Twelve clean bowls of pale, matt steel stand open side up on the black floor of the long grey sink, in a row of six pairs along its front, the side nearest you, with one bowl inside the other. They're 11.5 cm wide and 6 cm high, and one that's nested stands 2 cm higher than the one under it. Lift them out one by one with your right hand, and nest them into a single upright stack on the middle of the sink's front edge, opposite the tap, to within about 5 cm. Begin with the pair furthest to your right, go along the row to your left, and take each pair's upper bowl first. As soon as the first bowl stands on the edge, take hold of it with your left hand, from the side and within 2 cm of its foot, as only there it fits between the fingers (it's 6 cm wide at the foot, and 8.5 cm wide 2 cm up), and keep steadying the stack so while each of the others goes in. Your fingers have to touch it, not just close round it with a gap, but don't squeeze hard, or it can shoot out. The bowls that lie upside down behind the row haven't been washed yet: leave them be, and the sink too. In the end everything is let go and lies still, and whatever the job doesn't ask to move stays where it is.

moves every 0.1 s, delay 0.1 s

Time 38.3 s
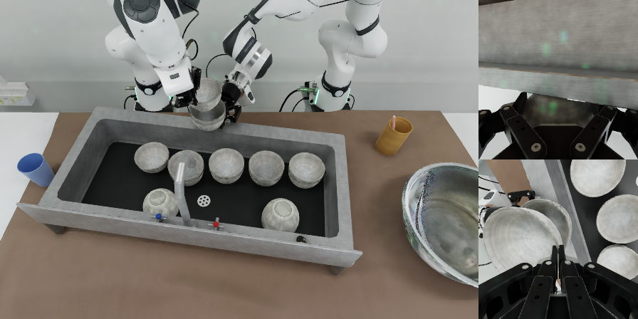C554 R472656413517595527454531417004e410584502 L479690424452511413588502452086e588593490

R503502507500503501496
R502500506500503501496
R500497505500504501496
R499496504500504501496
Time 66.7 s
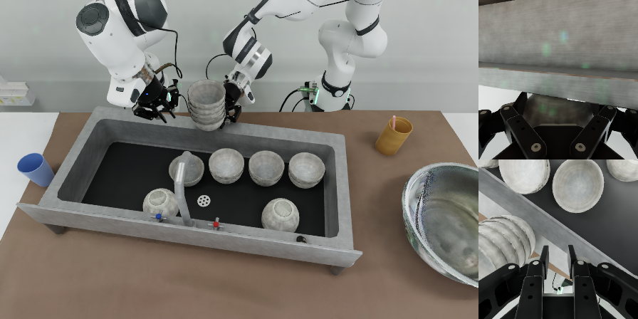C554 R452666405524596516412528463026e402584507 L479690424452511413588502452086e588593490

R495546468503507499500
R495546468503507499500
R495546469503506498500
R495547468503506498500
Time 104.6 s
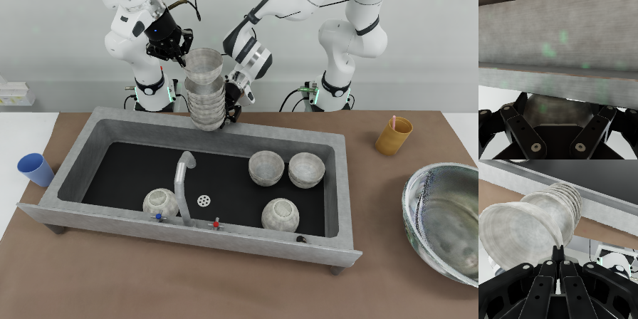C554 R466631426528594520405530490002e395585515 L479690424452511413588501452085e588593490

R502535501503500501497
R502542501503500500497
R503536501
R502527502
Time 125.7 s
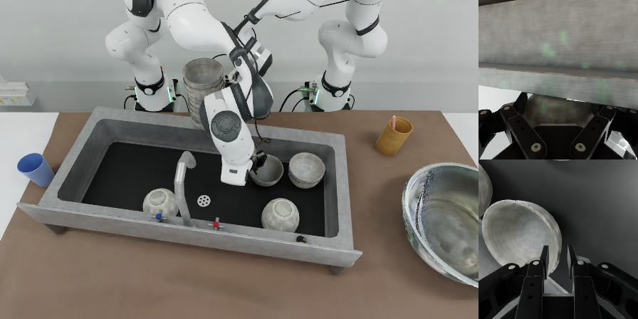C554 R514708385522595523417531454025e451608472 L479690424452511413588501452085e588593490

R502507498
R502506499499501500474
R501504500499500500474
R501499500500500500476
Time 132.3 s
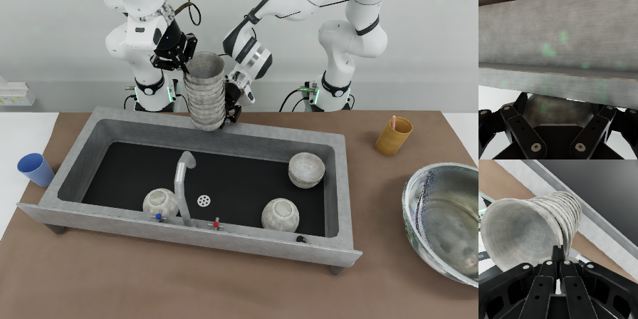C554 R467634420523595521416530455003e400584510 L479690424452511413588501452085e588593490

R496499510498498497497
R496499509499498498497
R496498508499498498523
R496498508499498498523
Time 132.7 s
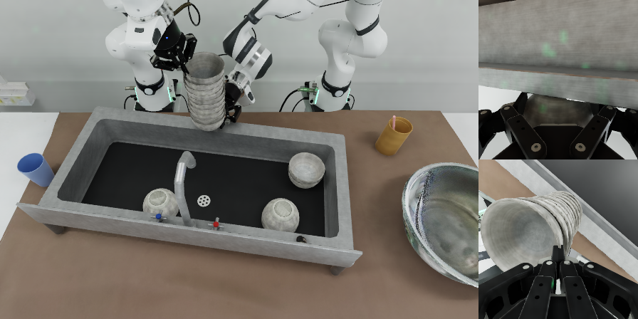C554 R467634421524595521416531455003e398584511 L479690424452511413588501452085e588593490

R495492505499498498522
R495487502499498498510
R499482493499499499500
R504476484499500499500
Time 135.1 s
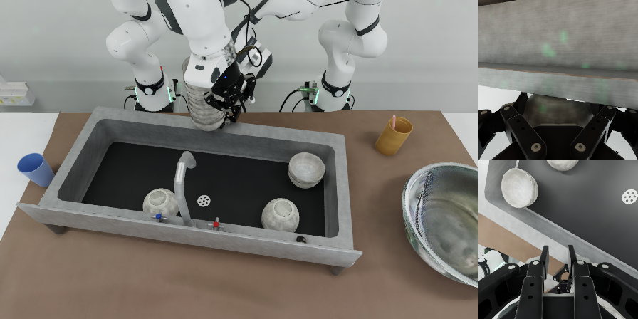C554 R505647395528596504408528471026e424587494 L479690424452511413588501452085e588593490

R538527494501506498500
R541531494501507497500
R534525496501505497500
R535529497501505498500
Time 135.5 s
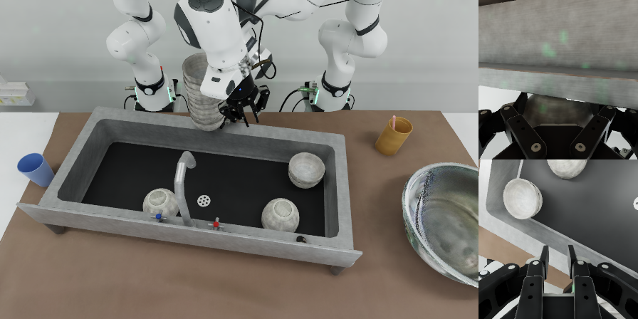C554 R514655393529596501407528475026e429588491 L479690424452511413588501452085e588593490

R535531497501506498500
R539534497501507497500
R532528498501506498500
R532531498501505498500
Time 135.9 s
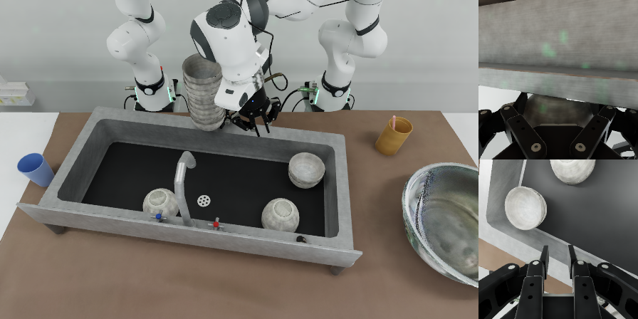C554 R522663391529596498406528479026e434591489 L479690424452511413588501452085e588593490

R533533498501505498500
R536537497501506497500
R530531499501505498500
R529534499501505498500
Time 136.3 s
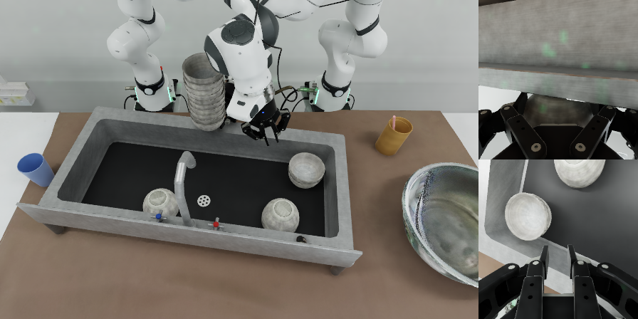C554 R529672390530595496406529483026e440593487 L479690424452511413588501452085e588593490

R529536499501505498500
R530537498501505498500
R525531499501504498500
R523529499501504498500
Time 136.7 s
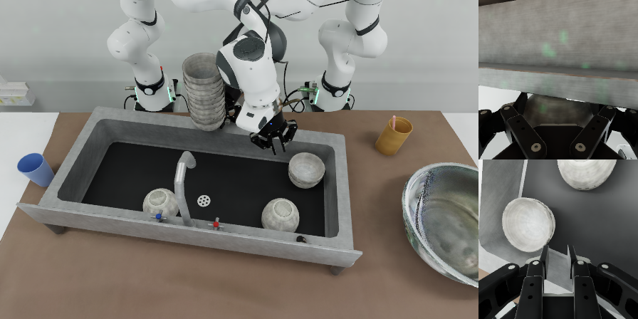C554 R535682389530595494405529485026e445596485 L479690424452511413588501452085e588593490

R520525500502503498500
R519523500502503498500
R518520500502503498500
R517518500501502498500
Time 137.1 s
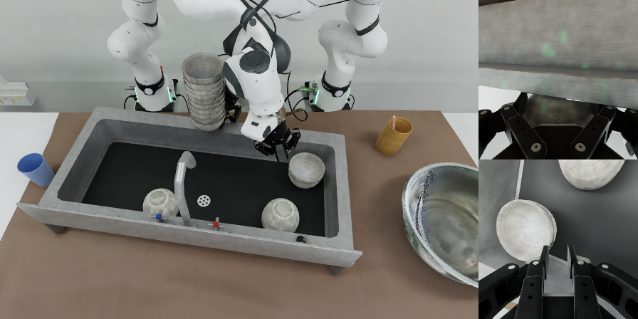C554 R538689388530595494405529487026e448599484 L479690424452511413588501452085e588593490

R515512500
R515511500
R514510501
R514511501
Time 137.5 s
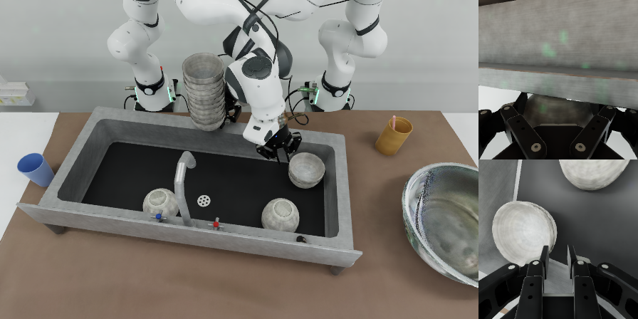C554 R539692388530595493405529487026e450600483 L479690424452511413588501452085e588593490

R515512500
R515513500
R514511500
R513508500
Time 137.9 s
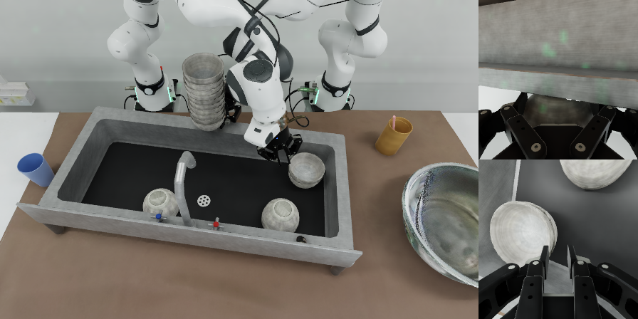C554 R540695388530595493405529488026e451601483 L479690424452511413588501452085e588593490

R512505500
R512503500
R511502500
R508502499
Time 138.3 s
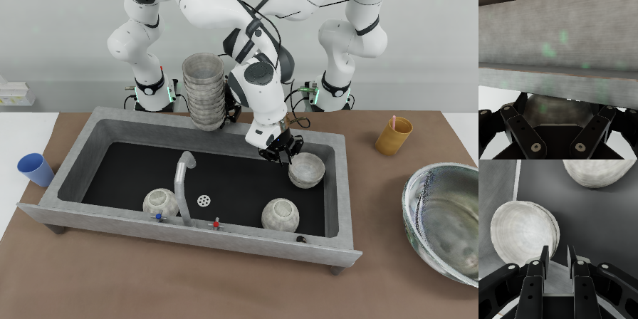C554 R542696389531595494405530489026e452602482 L479690424452511413588501452085e588593490

R504502498
R500501498
R498500498
R497499500
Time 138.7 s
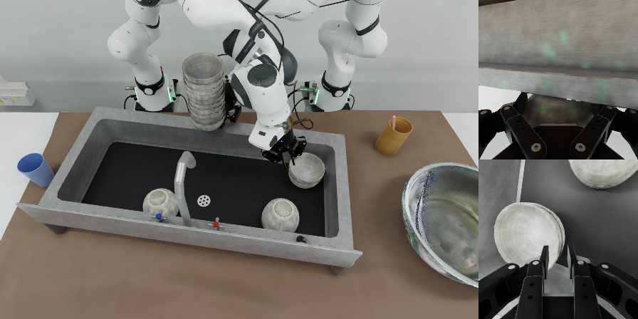C554 R544697388532595494406531489026e453603482 L479690424452511413588501452085e588593490

R498498501
R499499502
R499499503
R499499503
R498499502
R498499502
R498499502
R499499502
R499499502
R499499502
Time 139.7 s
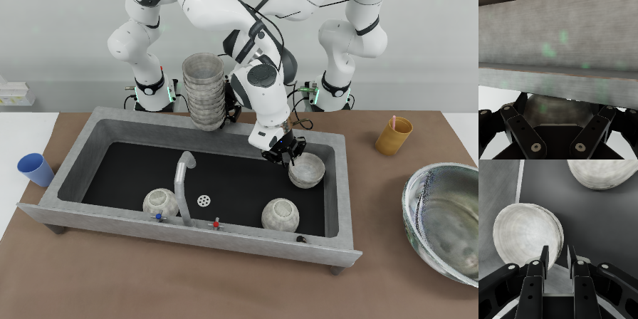C554 R543697388531595494405531489026e454603482 L479690424452511413588501452085e588593490

R503509501
R508519500
R509523500
R510526498
R508521496
R507514495
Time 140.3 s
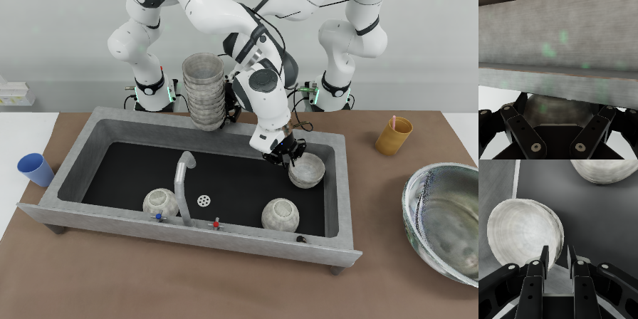C554 R544701389531595496405531489026e455604481 L479690424452511413588501452085e588593490

R507508494
R506504494
R506504494
R506504494
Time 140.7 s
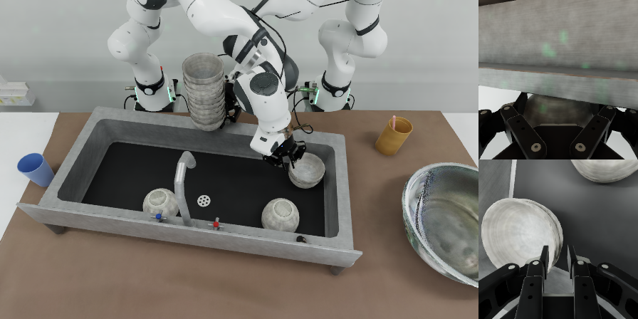C554 R545703389531595495405530489026e456605481 L479690424452511413588501452085e588593490

R506504495499501500474
R504503496499501500474
R503499497500501500476
R501494498500501500492
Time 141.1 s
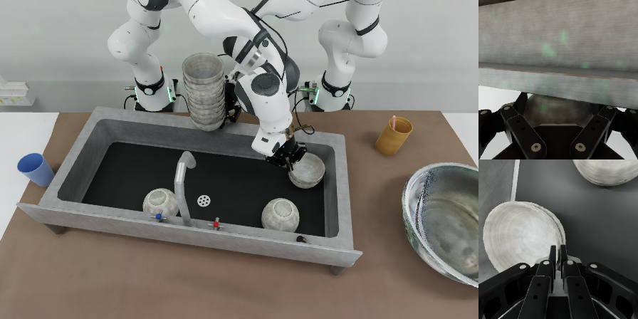C554 R546703388531595494405531488005e456606481 L479690424452511413588501452085e588593490

R498481500
R496467501
R490448504
R481432507
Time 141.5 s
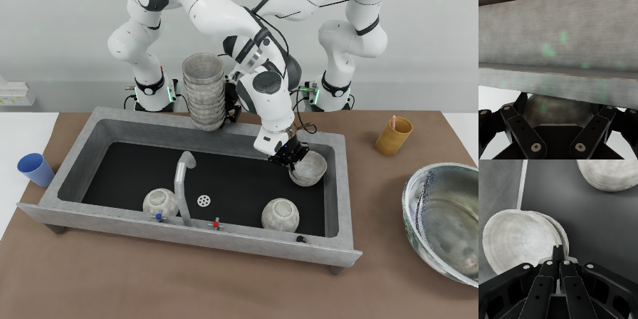C554 R548700387533594493406532488002e456605481 L479690424452511413588501452085e588593490

R471420512
R471437513501502503498
R467438517501502503498
R462439520501502503498
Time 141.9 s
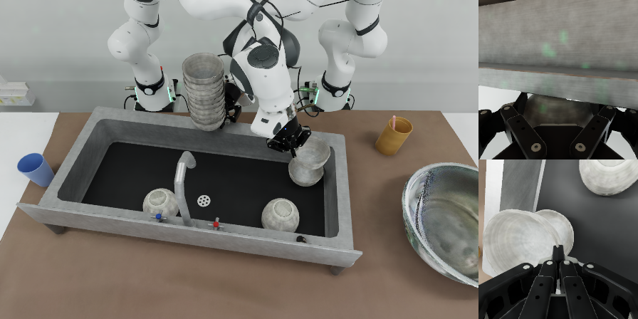C554 R545681387534594494407533487002e450600483 L479690424452511413588501452085e588593490

R456435522501502504498
R450430526501502503498
R457448523501502503498
R455449525501502503498
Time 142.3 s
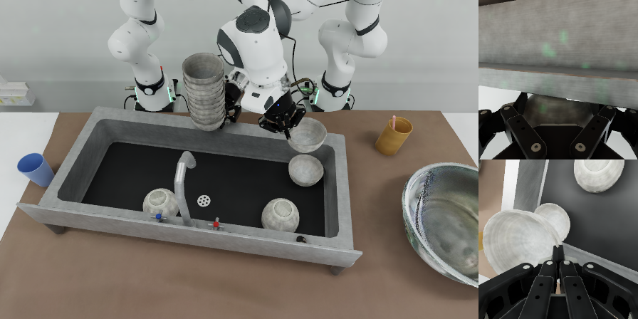C554 R537662390534594494406533487002e442594488 L479690424452511413588501452085e588593490

R452450527501502503498
R447444530501502504498
R442439533501503503498
R452455528501503502498
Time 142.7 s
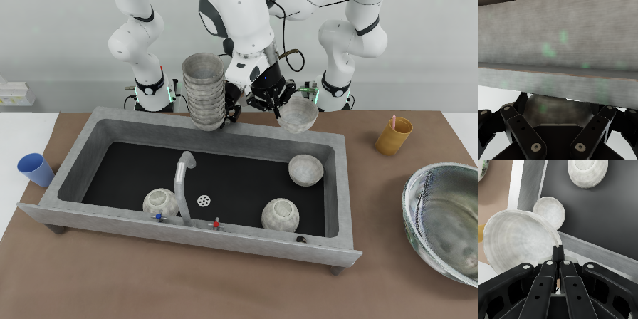C554 R528646395533594494406532487002e433589492 L479690424452511413588501452085e588593490

R450456528501503502498
R445459530501503503498
R438456533501503503498
R431453537501503503498
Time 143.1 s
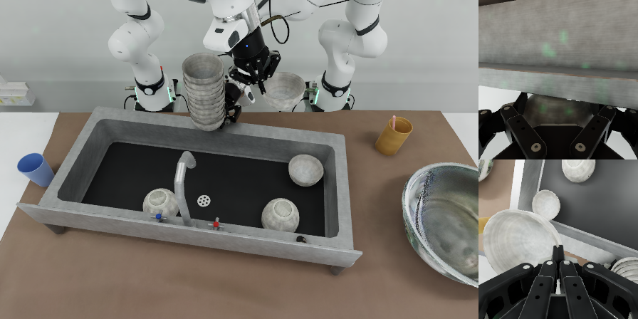C554 R517630401533594494406532487002e423586497 L479690424452511413588501452085e588593490

R443467531501502502498
R440470532501502502498
R443481530501503502498
R441485529501503503498
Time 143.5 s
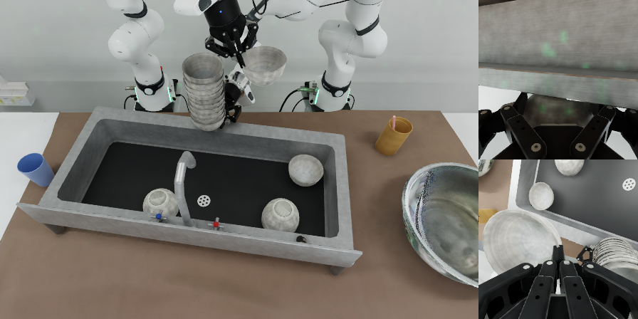C554 R504617408534594494406533486002e412584503 L479690424452511413588501452085e588593490

R441487529500503502498
R449492525500503502498
R448496526500503502498
R446500527500503503498
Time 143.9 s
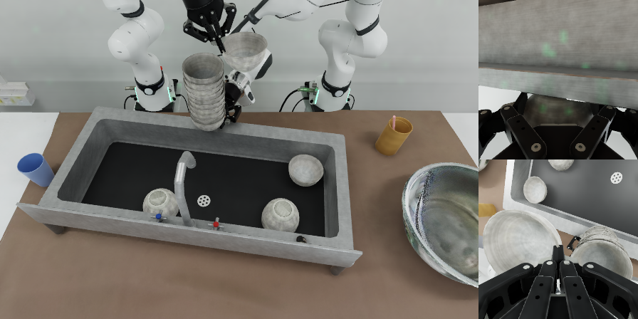C554 R492611413534594495407533486002e403584507 L479690424452511413588501452085e588593490

R443502528500503503498
R450504525500503503498
R453507524500503502498
R456511522499503502498
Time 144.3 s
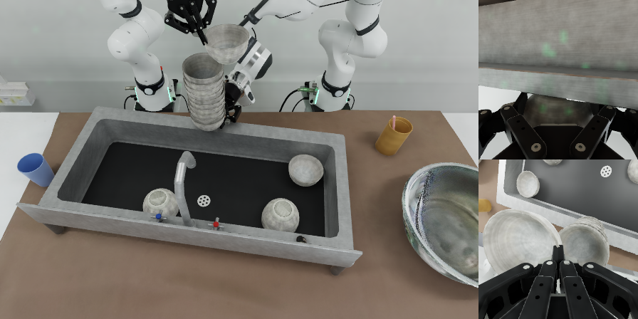C554 R482609418533594495406533487002e395585512 L479690424452511413588501452085e588593490

R459513520499503503498
R462514519499503503498
R466513517499503503498
R471511514499502503498
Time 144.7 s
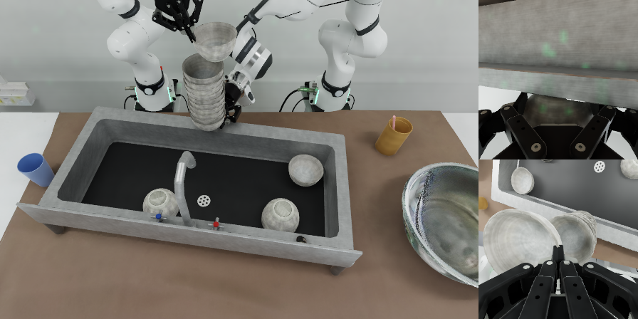C554 R474610421534594495406533488002e389586516 L479690424452511413588501452085e588593490

R474512513499502503498
R476513512499502503498
R476514511499502503498
R476515511499502503498
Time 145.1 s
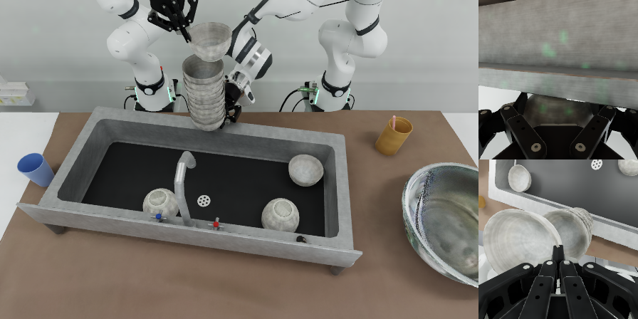C554 R472612423534594496406533488002e386587518 L479690424452511413588501452085e588593490

R475515510498502502498
R477513510498502502498
R479511509498502502498
R482509507497502502498
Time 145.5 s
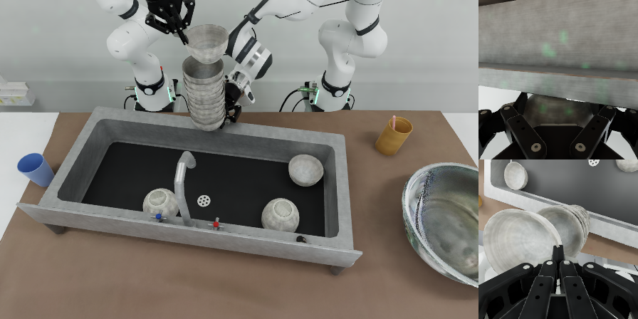C554 R470614424533594497406532489002e385587519 L479690424452511413588501452085e588593490

R483508506497502502498
R484507505497502502498
R484507505497502502498
R486506506
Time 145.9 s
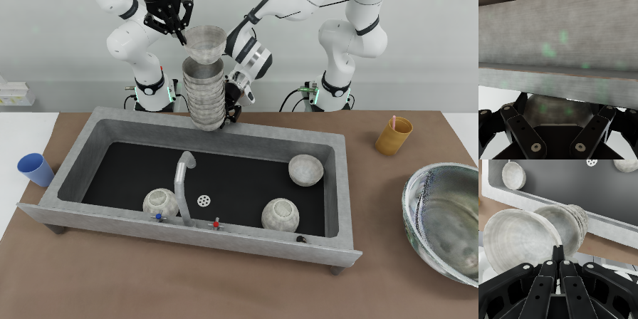C554 R468614424532595495406531488002e384588520 L479690424452511413588501452085e588593490

R490504506
R495503505
R499501502
hold
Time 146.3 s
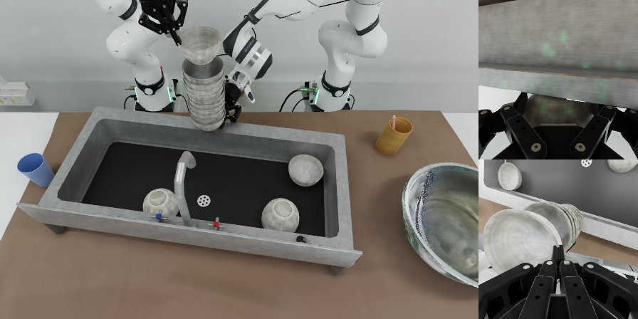C554 R465616426532595493406531489002e381589523 L479690424452511413588501452085e588593490

R502500497
R502500497
R502500497
R502500497
R502500497
R502500497
R502500497
R502499497
R502499497
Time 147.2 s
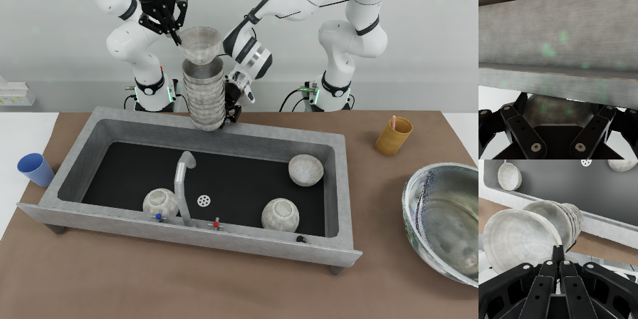C554 R465616427532595493406531489002e380590523 L479690424452511413588501452085e588593490

R501498498
R501497498
R500497499
R500498500
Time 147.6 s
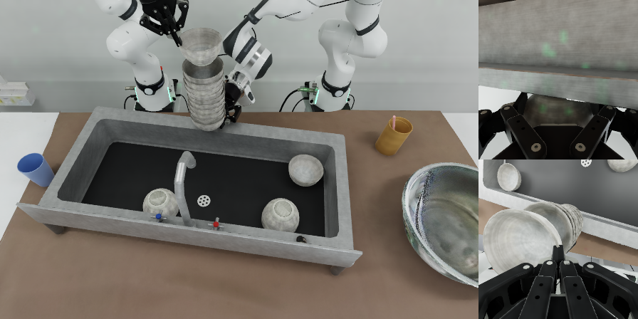C554 R465616426531595493405531490002e381589523 L479690424452511413588501452085e588593490

hold
hold
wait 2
R498512503504499501497
R497524504507499501497
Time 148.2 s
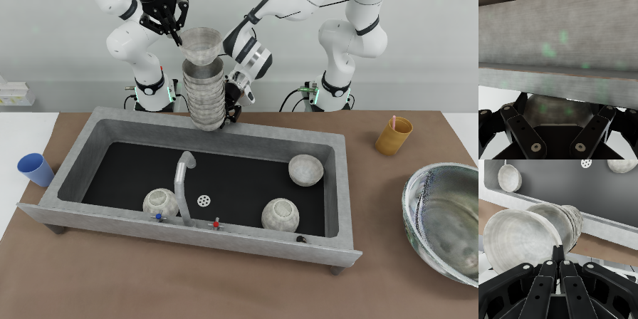C554 R465616426531595493405530490002e381589522 L479690424452511413588501452085e588593490

R498534503508499501497
R500541503507499500497
R502534504505499498497
R504526505503498497497
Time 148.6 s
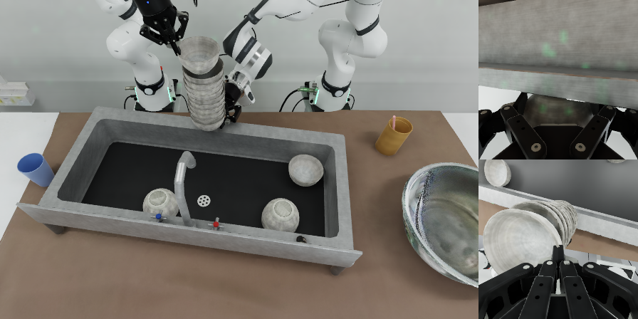C554 R464624426527596499404527492002e382589521 L479690424452511413588501452085e588593490

R504515505501498496497
R503509505501498496497
R503506505500498496497
R502504505500498496497
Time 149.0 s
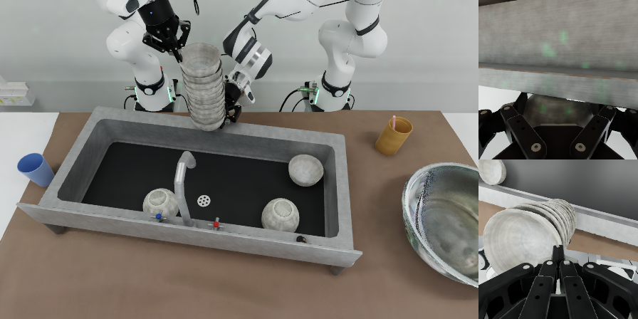C554 R464628425527596500404527493002e382589521 L479690424452511413588501452085e588593490

R502504505500498496523
R502503505500498496523
R501496504501498496523
R499488503500499497510
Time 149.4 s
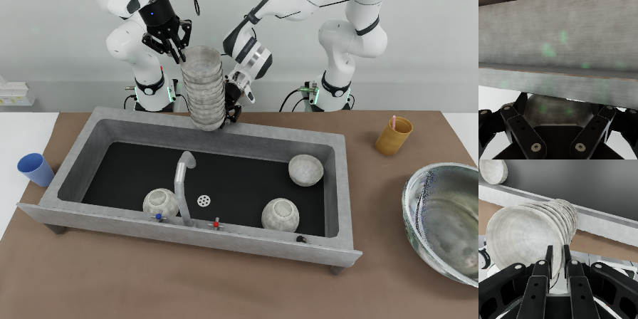C554 R465628425528596500404528492020e382589521 L479690424452511413588501452085e588593490

R506477497
R513468492499501498500
R525469487499502500500
R536475482499503502500
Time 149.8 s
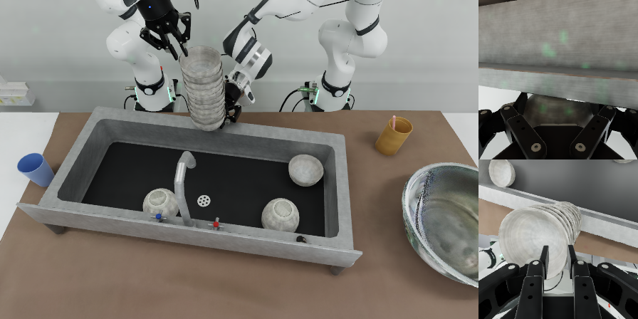C554 R466623424531595498405531492026e383588521 L479690424452511413588501452085e588593490

R542483480500504504500
R548493478500504505500
R550500477499505504500
R551503476499506504500
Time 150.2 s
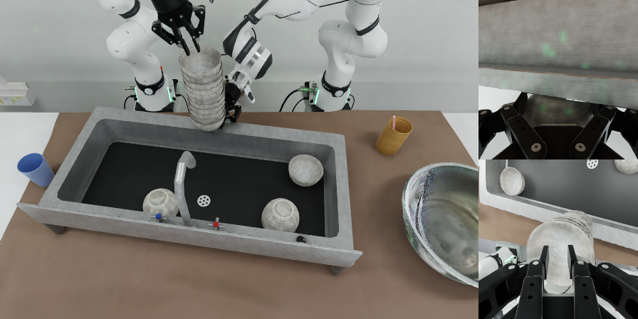C554 R476618420529595495405529493026e391586516 L479690424452511413588501452085e588593490

R540503482499505502500
R538506483499505502500
R539510484498505502500
R543514484498506501500
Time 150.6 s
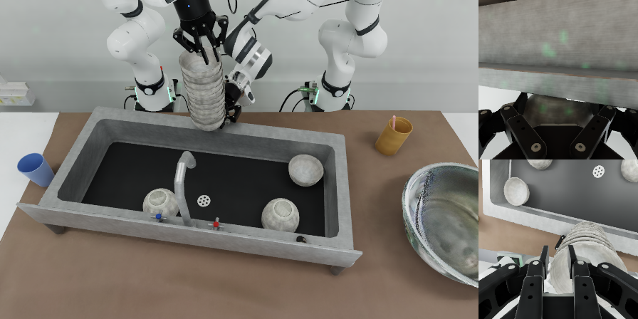C554 R488621414526596492404526495026e400584511 L479690424452511413588501452085e588593490

R535511488499505501500
R535516488499505502500
R536519488498505502500
R540523487497505502500
